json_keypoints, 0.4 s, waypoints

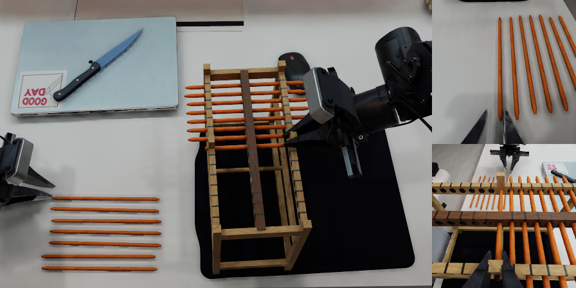R 359 -134 201, -2 86 -51, 100 1 -1, 12. L 375 275 30, -5 -80 -59, -100 6 1, 18. Camera 0 2 830, 49 -3 -87, -6 -100 1
{"right": {"points": [361.5, -237.2, 261.9, 343.2, -134.1, 201.2, 375.1, -133.7, 200.7]}, "left": {"points": [381.5, 371.9, 100.9, 356.5, 276.5, 30.0, 394.3, 274.3, 29.8]}}

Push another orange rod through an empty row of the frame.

{"right": {"points": [361.4, -236.9, 261.9, 349.1, -133.8, 201.0, 369.1, -133.5, 200.8]}, "left": {"points": [379.8, 370.9, 100.7, 353.2, 275.3, 30.5, 391.9, 272.9, 29.8]}}
